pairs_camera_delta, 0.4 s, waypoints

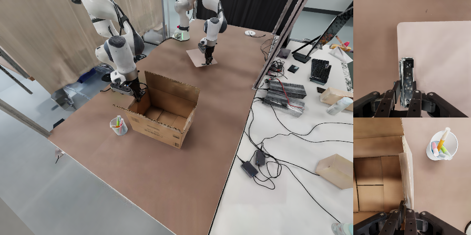R -233 -108 852, 2 58 81, -91 -33 26, 9. L 288 -511 1314, 2 59 81, -26 -78 58, 26. Camera 854, -2 -59 -81

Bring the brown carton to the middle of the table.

R: position x=-2 y=+1 z=+0 rotation rx=-0.5 ry=-0.1 rz=+0.2 grip=-8 | L: position x=-1 y=-4 z=+0 rotation rx=+0.3 ry=+0.3 rz=+0.6 grip=-26
